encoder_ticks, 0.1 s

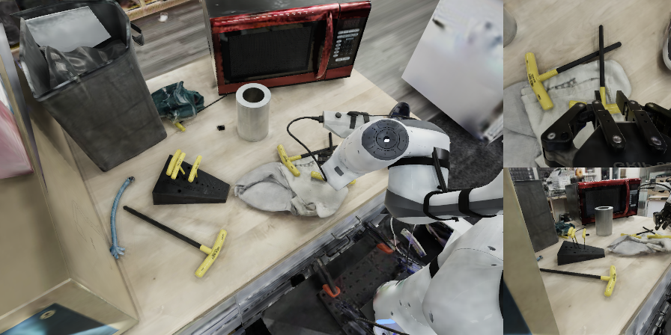R joints 7 -28 -24 -172 -70 156 -93, 364 -78 69, 36 -30 -89, -65 -76 0, 31. Camera 110 383 760, 46 -31 -83, -57 -82 0
2133,1725,1774,91,1249,3827,984,31

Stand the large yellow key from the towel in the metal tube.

2141,1733,1770,96,1245,3827,992,30
